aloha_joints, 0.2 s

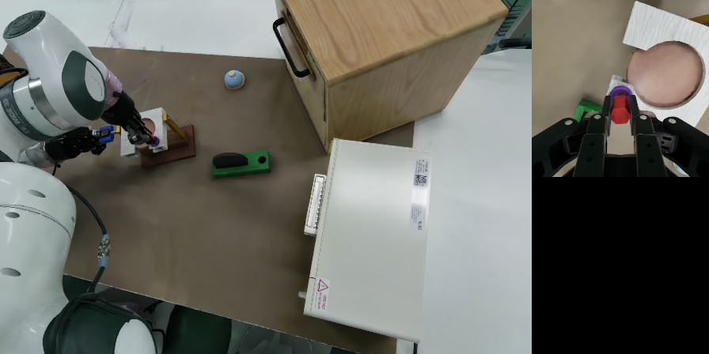R joints 25 16 3 -94 0 107 -99, 550 -80 190, -4 -1 -100, 78 63 -4, 21. L joints -17 17 3 -134 -120 102 63, 558 80 145, 38 -93 2, 1 3 100, 15. Camera 296 -560 810, 29 24 -93, 21 -96 -18
[-0.299, 0.293, 0.060, -2.347, -2.095, 1.789, 1.102, 0.18, 0.433, 0.283, 0.053, -1.634, -0.006, 1.867, -1.735, 0.23]

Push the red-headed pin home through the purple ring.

[-0.299, 0.293, 0.060, -2.347, -2.095, 1.789, 1.102, 0.00, 0.431, 0.259, 0.053, -1.697, -0.004, 1.933, -1.737, 0.00]
